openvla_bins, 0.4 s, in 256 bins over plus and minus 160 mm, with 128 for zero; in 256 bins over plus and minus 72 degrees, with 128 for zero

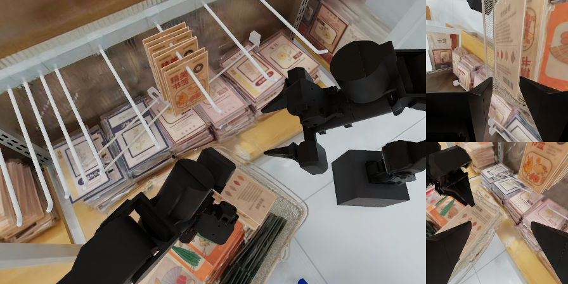R 107 -22 476, -76 25 60, 2 -91 41, 86. L 3 87 513, 44 -18 88, -43 82 38, 37. Camera 680, -1 -40 -92

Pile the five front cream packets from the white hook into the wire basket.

128 128 128 128 128 128 255 119 140 120 122 124 129 105
